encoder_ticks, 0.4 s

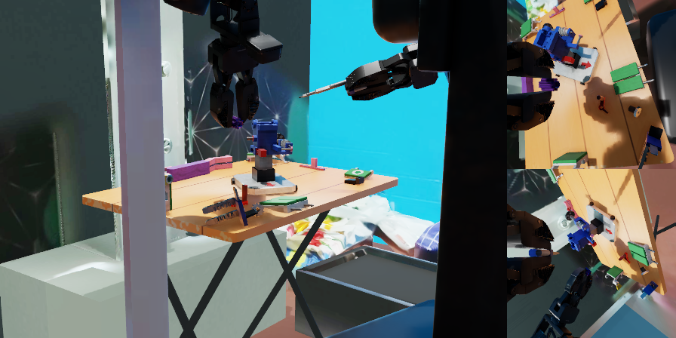R joints -36 -78 122 -138 129 43 26, 212 -86 218, 68 65 -34, -40 72 58, 11. L joints -47 65 -72 -134 -53 -21 -65, 323 123 160, 29 -23 -93, 9 97 -21, 20. Camera -696 858 311, 78 -60 -20, -61 -79 0
1642,1155,3433,483,3513,2541,2346,11,1515,2785,1232,528,1442,1808,1308,20

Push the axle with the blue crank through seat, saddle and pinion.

1588,994,3424,402,3236,2469,2077,0,1491,2808,1232,531,1343,1694,1446,0
